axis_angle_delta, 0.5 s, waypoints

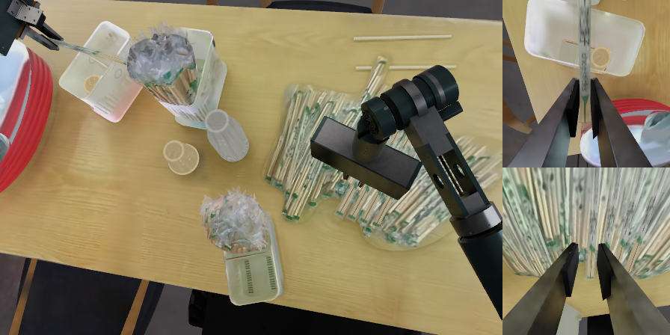R 452 -80 58, 0 0 -100, -37 -93 0, 20. L 611 483 175, -5 -23 -97, -98 18 0, 10. Camera 277 -33 788, 22 18 -96, 15 -98 -15

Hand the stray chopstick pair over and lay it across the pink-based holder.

right position: 0.0 0.0 -1.4; rotation: 0.65 0.71 -0.26 0.1; gripper: 1.9
left position: -1.3 1.7 -2.4; rotation: -0.50 0.35 -0.79 0.5; gripper: 0.5
